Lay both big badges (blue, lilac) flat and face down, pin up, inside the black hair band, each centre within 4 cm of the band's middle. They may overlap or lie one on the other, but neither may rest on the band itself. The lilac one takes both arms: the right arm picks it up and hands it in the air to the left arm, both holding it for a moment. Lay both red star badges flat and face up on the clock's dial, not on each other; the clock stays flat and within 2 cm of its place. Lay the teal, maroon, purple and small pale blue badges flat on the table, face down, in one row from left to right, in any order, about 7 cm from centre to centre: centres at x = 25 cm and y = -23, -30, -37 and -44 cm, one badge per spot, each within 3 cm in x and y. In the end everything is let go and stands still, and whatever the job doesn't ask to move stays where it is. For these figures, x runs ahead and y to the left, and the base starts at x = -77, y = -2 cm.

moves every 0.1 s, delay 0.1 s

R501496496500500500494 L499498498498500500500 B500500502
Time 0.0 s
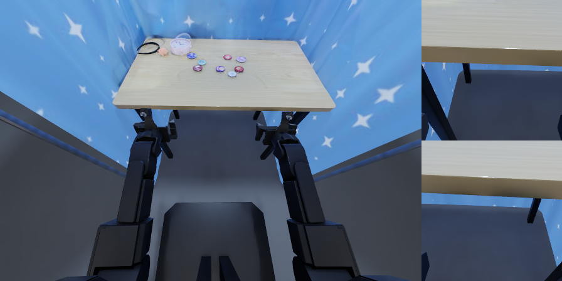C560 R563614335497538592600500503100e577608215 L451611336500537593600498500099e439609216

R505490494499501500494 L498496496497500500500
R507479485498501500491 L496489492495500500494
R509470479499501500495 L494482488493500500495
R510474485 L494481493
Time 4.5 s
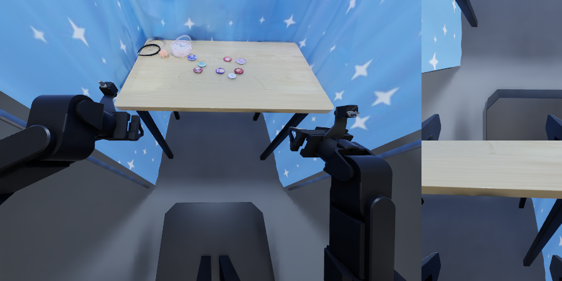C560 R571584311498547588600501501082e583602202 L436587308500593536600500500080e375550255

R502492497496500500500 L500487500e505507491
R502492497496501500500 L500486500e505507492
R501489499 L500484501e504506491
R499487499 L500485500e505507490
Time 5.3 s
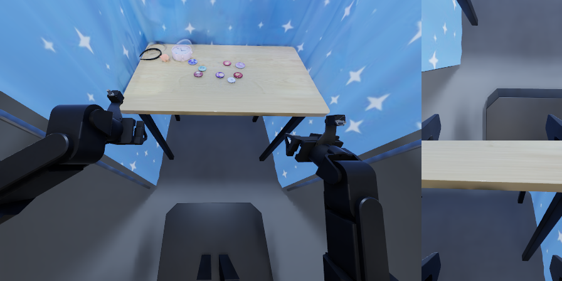C559 R574594311498550587600501502082e586602199 L439595307499594534600500503080e381559248

R500484499 L500483500e506506488
R500483500 L499482500e506506487
R499483500 L499483500e506506487
R500482500 L500484499e507507486
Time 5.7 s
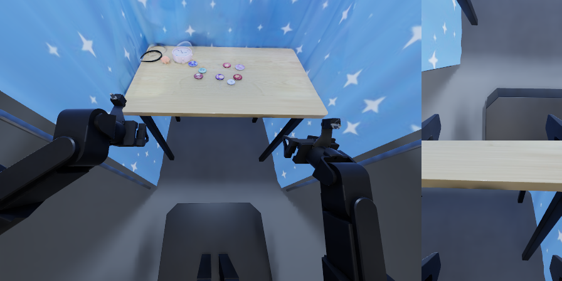C560 R571595311499550587600501501082e581600197 L436596308499594535600500502080e379563247

R500484499 L500484499e507507487
R500483500 L499482500e507506487
R500483500 L499482501e508507487
R500483500 L500484499e509508486
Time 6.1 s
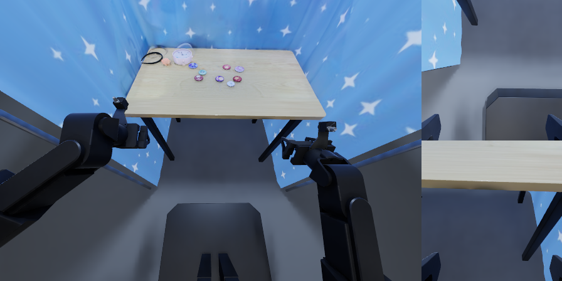C560 R577598309497550587600501503082e588600194 L442599304499594535600500503080e388567239

R500483500 L500484499e509508485
R500483500 L499483499e509507485
R500483500 L499482500e510507486
R500484499 L500483500e511508485
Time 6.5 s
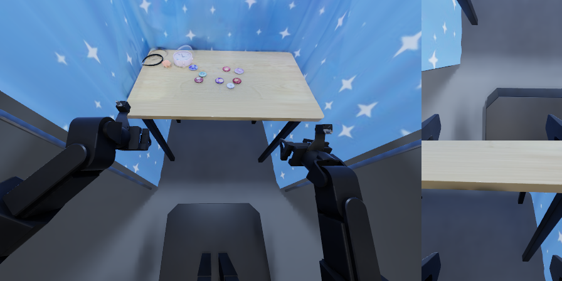C560 R572604309498550587600501502082e583603193 L437605305499594534600500503080e385574237

R500483500 L500484500e512508485
R500482500 L500484499e512508484
R500482500 L499483499e513508484
R500483500 L499483500e513507484
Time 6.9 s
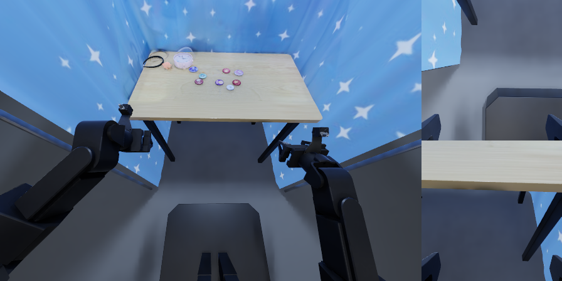C560 R573606310498550587600501502082e583601194 L438607306499594534600500503080e389577235

R499483500 L500483500e515508484
R500483500 L500483499e515508484
R500483500 L500483499e516508484
R500483500 L499483500e517508483
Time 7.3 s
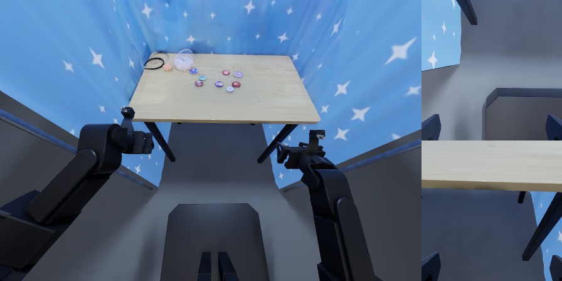C559 R574608310499550587600501501082e583600193 L439608308499594534600500502080e393581234

R500483500 L500483500e519509483
R500483500 L499484499e519509483
R500483500 L499484499e520509482
R500483500 L499484499e522509483
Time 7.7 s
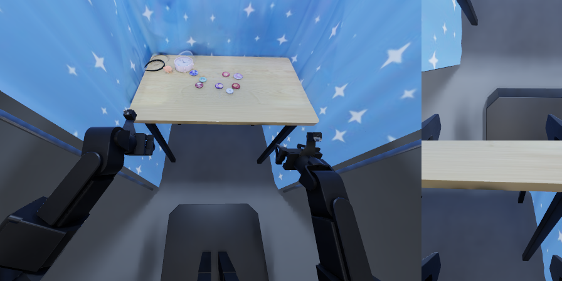C561 R573613308498550587600501501082e582603189 L438614305499594534600500502080e397589227

R500483500 L500483499e522508484
R500483500 L499483500e523508484
R500483500 L499483500e525509484
R500483500 L500484499e527509483
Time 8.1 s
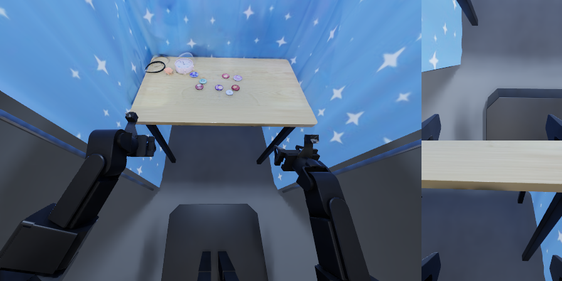C560 R572611309498550587600501502082e582598191 L437612306499594534600500502080e402589223

R500483500 L499484499e529509483
R500483500 L500484499e528507485
R500483500 L500484499e526505487
R500484500 L500483499e523502489
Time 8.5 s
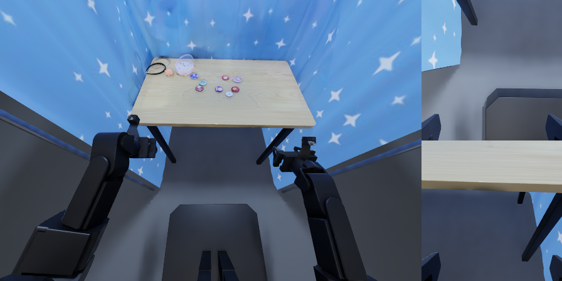C560 R571619309499550587600501500082e578602190 L436620307500594534600500501080e407598222

R500483500 L499484499e522501490
R500483500 L499485499e523501490
R499484500 L500486499e525501490
R500487500 L500488498e526501491
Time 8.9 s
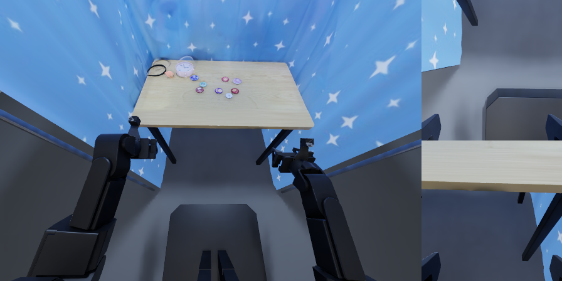C560 R572620312499550587600501501082e580601193 L437621309499594535600500502080e414601221

R500488500 L500489498e527501491
R500489500 L499491498e528501491
R500489500 L500492498e529501492
R500491500 L500493497e531500492
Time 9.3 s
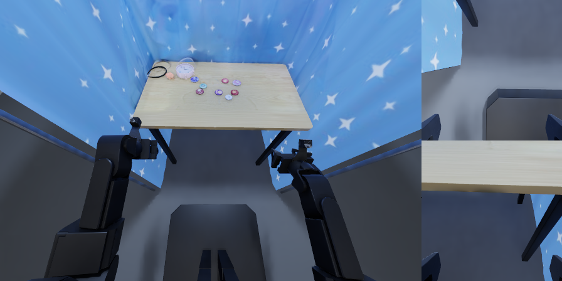C560 R572620309498550586600501501082e581599190 L437620307499594535600500502080e423602216

R500492500 L500495496e533500492
R500494499 L500496496e535500493
R499494500 L501497496e538499494
R500495500 L500498496e542499496
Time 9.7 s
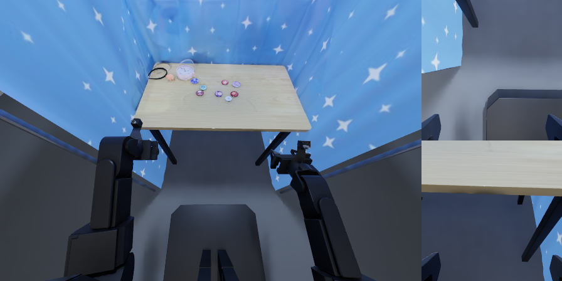C560 R572623310498550586600501502082e580600191 L437623307499594535600501502080e432606216

R500496500 L501499497e526498497
R500496500 L501499498
R500498500 L499499499500503501500e506499499
Le512502499
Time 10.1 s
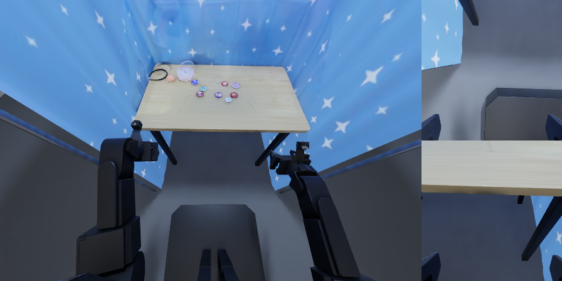C560 R572622307499551586600501501082e579598188 L437623305499594534600500503080e436606213

L502501499
L503502499
L503501499
hold
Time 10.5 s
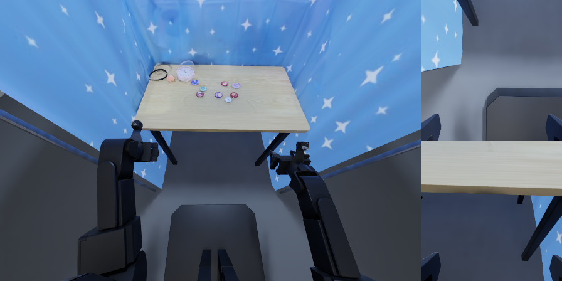C560 R572622307499550586600501501082e579598188 L437623305500594535600500502080e438606213

hold
hold
B505500500
B510500500
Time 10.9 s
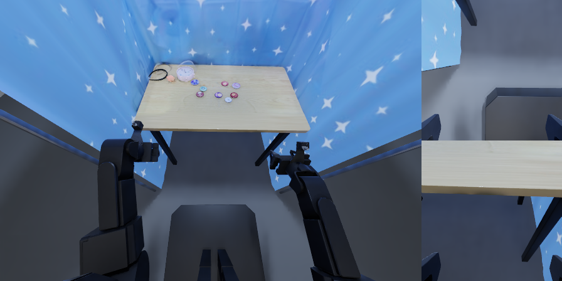C560 R572622307499550587600501501082e579598188 L437623305500594535600500501080e439606213

B515500500
B519500500
B521499500
B521499500
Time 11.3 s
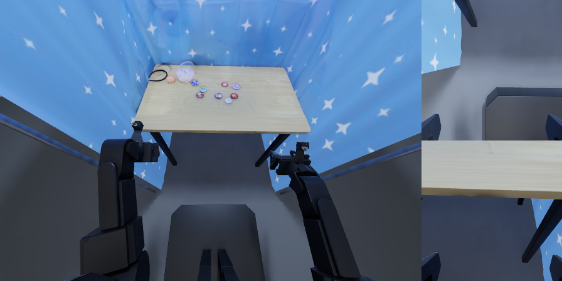C560 R570622312499550586600501501082e577598193 L435623310500594534600500501080e437606218

B521499500
R500498501 B521499500
B521499500
R500498501 B521499500
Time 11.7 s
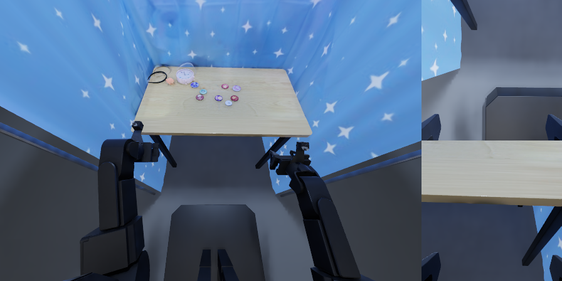C560 R573626310499550586600501500082e580601191 L438627308500594534600500501080e440609217

R500498501 B521498499
R500498501 B521498499
B520498500
B520498500
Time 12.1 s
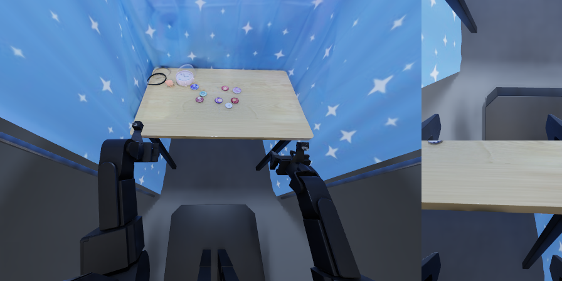C561 R577624312498550586600501502082e585599193 L442625309500594534600500502080e445607217

B520499500
B521499500
B521499500
B521499500
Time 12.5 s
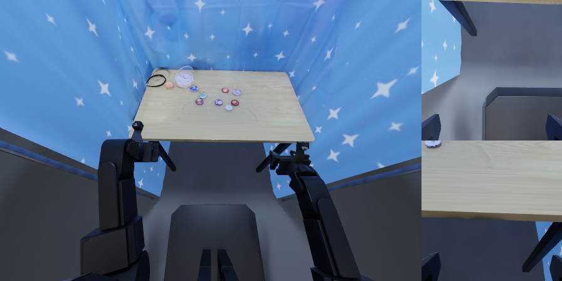C560 R573624308499550586600501501082e581600189 L439625306500594534600500501080e441608214

B521498500
B521498499
B521498499
B521498500
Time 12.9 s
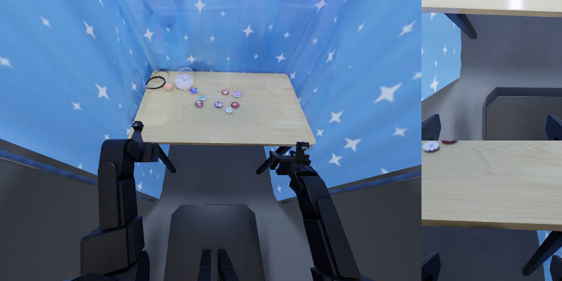C560 R569624312498550586600501502082e577600193 L434625308500594534600500502080e437608217

B521499500
B521499500
B521499500
B521499500
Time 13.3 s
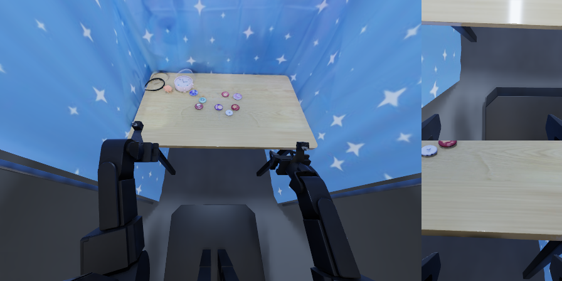C560 R574626310499550586600501501082e582602191 L439627307500594534600500501080e441610216

B521498499
B521498499
B521498500
B520498500
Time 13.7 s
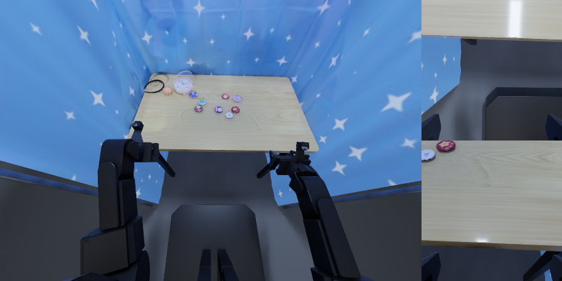C560 R574625312497550586600501503082e583601193 L439626308499594534600500503080e443609216

B520499499
B520499499
B521499500
B521499500
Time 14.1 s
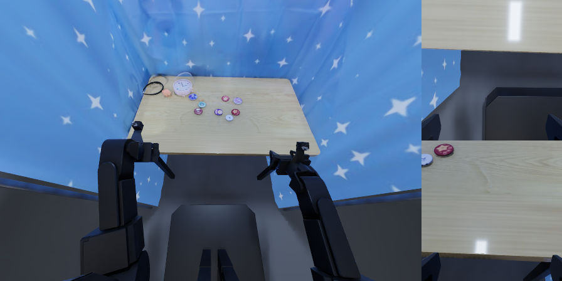C560 R572624309499550586600501501082e579600190 L438625307500594534600500501080e439608215

B521498499
B521498499
B521498500
B521498500
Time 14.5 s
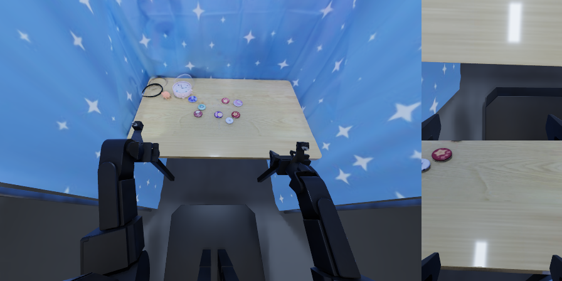C560 R574626311498550586600501502082e583602192 L439627307499594534600500502080e442610215

B521499499
B521499499
B521499500
B521499500
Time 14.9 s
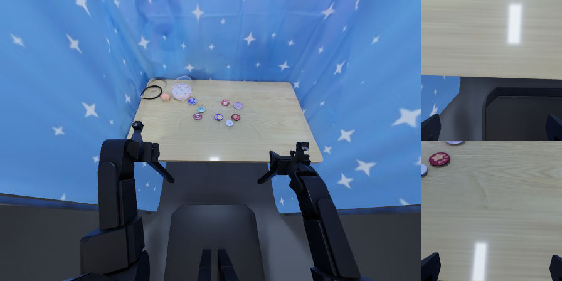C560 R576630311498550586600501502082e585606192 L441631307499594534600500502080e444614215

B521498499
B520498499
B520498500
B520498500
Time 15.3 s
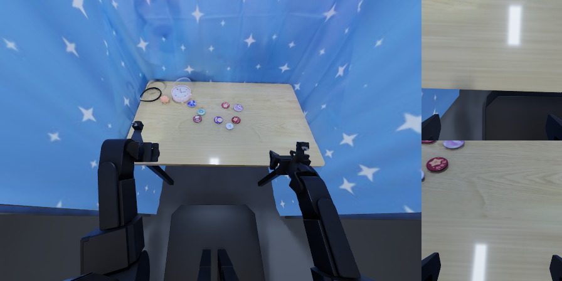C559 R572624312499550586600501501082e579600193 L437625310500594534600500501080e439608218

B521499499
B521499499
B521499500
B521498500
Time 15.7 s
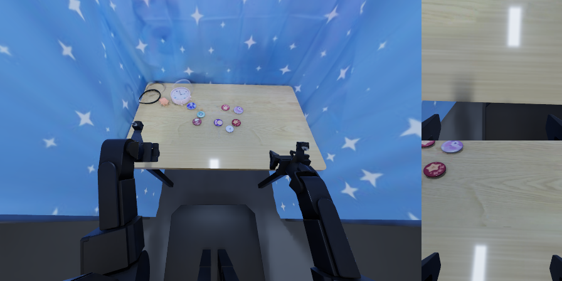C560 R574623308498550586600501501082e581599189 L439624305500594534600500502080e441607214

B521498500
B521498499
B521498499
B521499500
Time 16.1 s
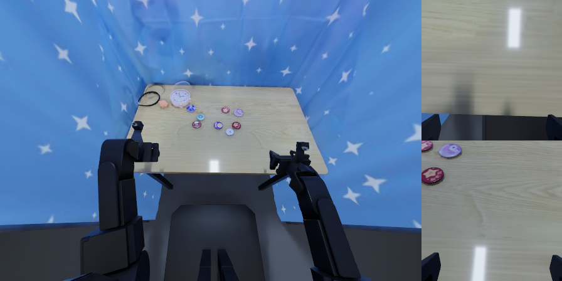C559 R573623310498550586600501501082e581599191 L438624307500594534600500502080e441607215

B521499500
B521499499
B521499499
B521498500
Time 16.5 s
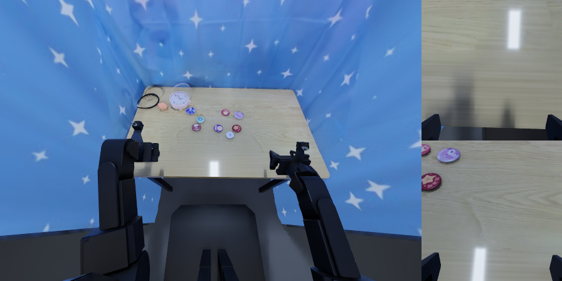C560 R574625312498550586600501502082e583601193 L439626308499594534600500502080e443609217

B521498500
B521498499
B520498499
B520499500
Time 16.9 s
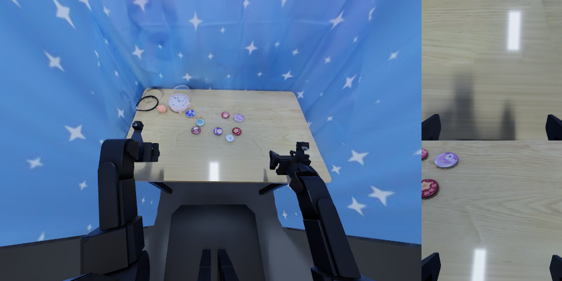C560 R570623313497550586600501502082e580599194 L436624308499594534600500503080e439607217

B520499500
B521499500
B521499499
B521498499
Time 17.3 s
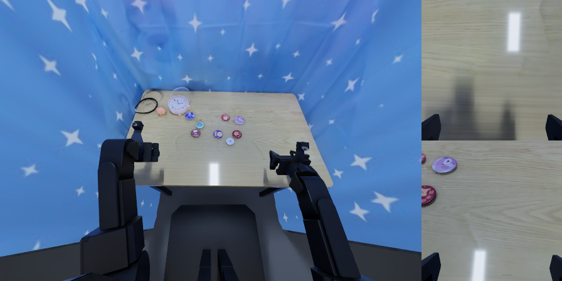C560 R573625310499550586600501501082e580601191 L438626308500594534600500501080e440609216

B521498500
B521498500
B521498499
B521499499
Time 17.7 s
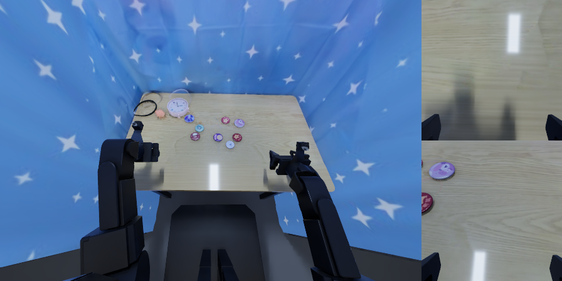C560 R573626312498550586600501502082e581601193 L438627308500594534600500502080e441609217

B521499500
B521499500
B521499499
B521498499
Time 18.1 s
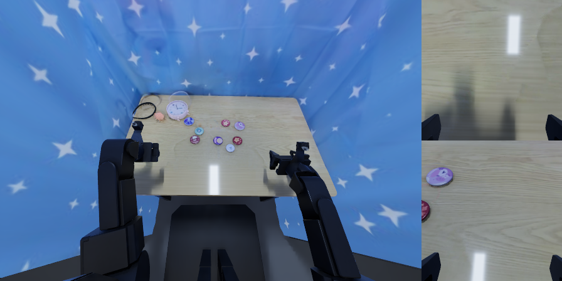C559 R573624311499550586600501501082e580600192 L438625309500594534600500501080e440608217

B521498500
B521498500
B521498500
B521499499
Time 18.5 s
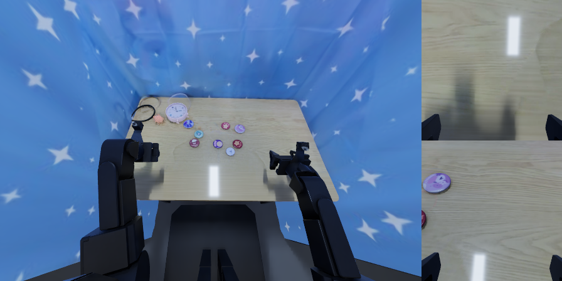C560 R570626309498550586600501501082e578601190 L436626306500594534600500502080e438609214

B520499499
B520499500
B520498500
B521498499
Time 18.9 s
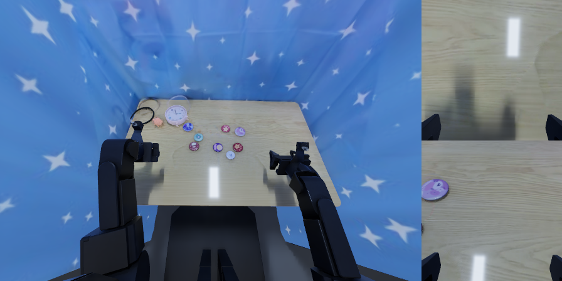C560 R570626309499550586600501501082e576602190 L435627307500594534600500501080e436609216

B521498500
B521498500
B521499499
B521499499
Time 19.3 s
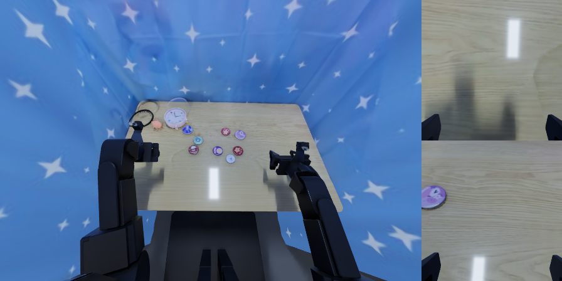C560 R572620309499550586600501501082e580596190 L438621307500594534600500501080e440604215

B521499499
B521499500
B521498500
B521498499
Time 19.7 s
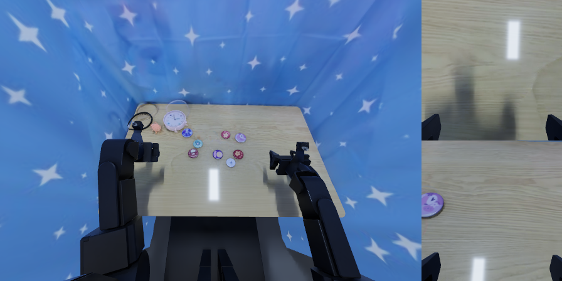C559 R572622313499550586600501501082e579598194 L437623310500594534600500501080e439605218

B521498499
B521498500
B521499500
B521499500
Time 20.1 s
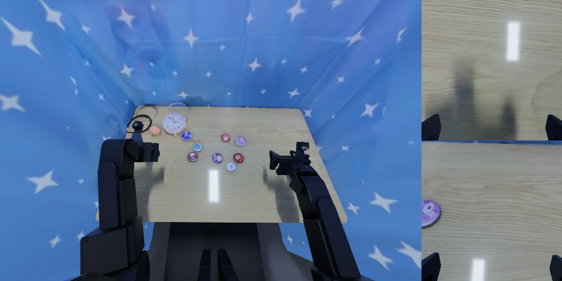C560 R569624308499550586600501500082e576600188 L435625306500594534600500500080e436608215

B521499499
B521498499
B520498499
B520498499
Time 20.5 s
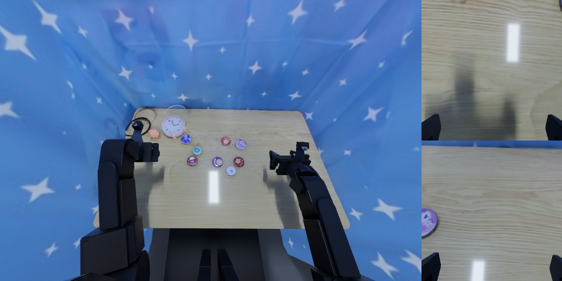C561 R572623306498550586600501502082e581599187 L437624302499594534600500502080e440607210

B520498500
B521499500
B521499500
B516499500
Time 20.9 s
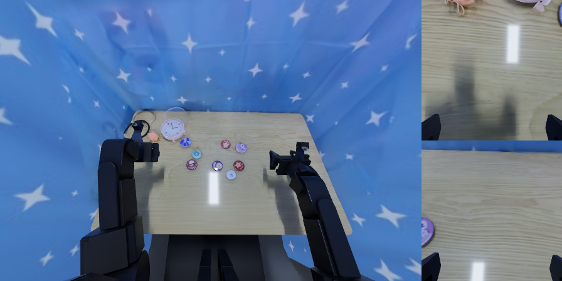C560 R574625311499550586600501501082e581601192 L439626309500594534600500501080e441609217

B511499499
B506499499
hold
hold
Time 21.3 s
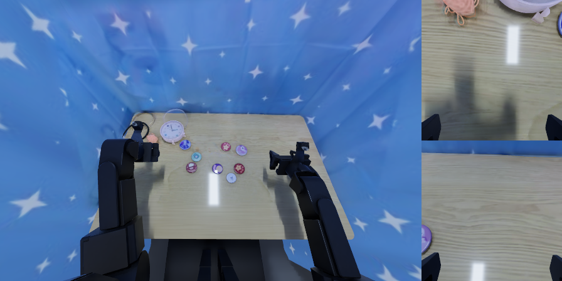C560 R577628310498550586600501502082e585604191 L442629306500594534600500502080e445611215

hold
R495501501498499500500 L502499500501500499500
R490503502496499500500 L504499501502501498500
R478505505493498499500 L509498501504502494500
R468506509491498500500 L514498501506503491500e491496490
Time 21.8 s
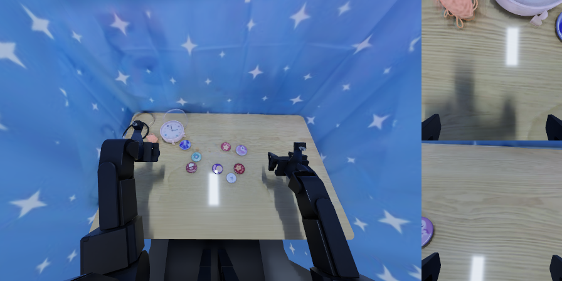C560 R575630309498556583600499503082e584604192 L443628307502593537600498501080e445611214

R461505513490497501500 L515498499507503491500e489495487
R461506512489497501500 L514501494505505492500
R464506511490497501500 L513500494505504492500
R464510511490497501500 L515497497507504491500
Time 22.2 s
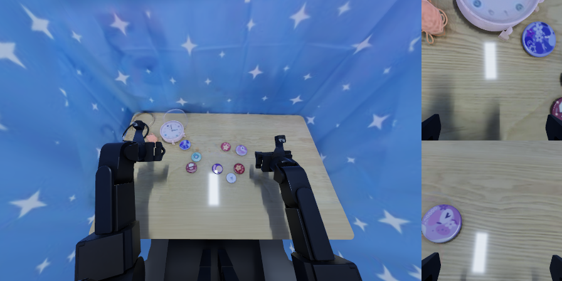C560 R562633311496568573600499506082e578608200 L449628309516588545599484495080e443611212

R464514511488497500500 L517497497508504489500e490495485
R468511511490498500500 L513500496505502492500e488494486
R473511512493498501500 L513502494505505493500
R478513511493499500500e498503523 L519498497508505489500
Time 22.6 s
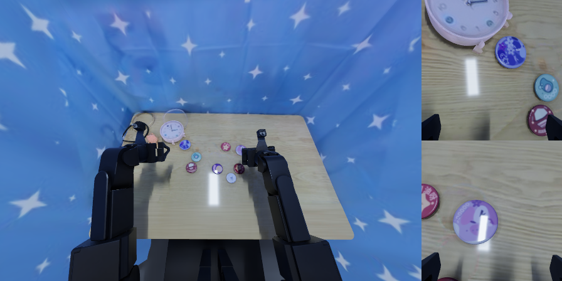C560 R549638315494578562600500510082e571612210 L456624311532576556595470487080e441610208

R485512509494499500500e504502521 L513503495504503492500
R490509511498497499500 L512506494503503492500
R499511509 L514503497504503491500
R501512508 L512505495503503492500
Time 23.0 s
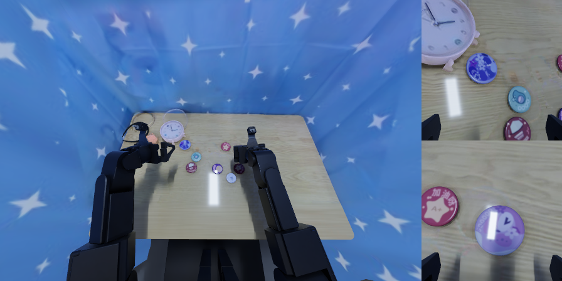C560 R543641318493581558599501510082e569613215 L461623312542567561591463479080e440609206

R501508507498500499500e509499512 L509505494501502494500
R501505507e511499512 L506506494500501495500
R502505507 L508503495502501494500
R505507506 L508504495502501494500
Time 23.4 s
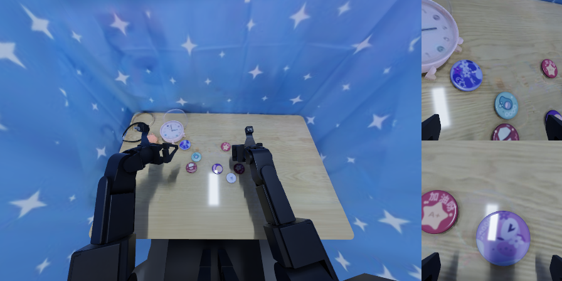C560 R543644320493582557599501510082e570613218 L465623313549559564586458473080e441609205

R504507505 L507505495501501495500
R504505506 L506505495500501496500
R504504506 L506503495500501496500
R504503505e510498507 L505504495500500497500
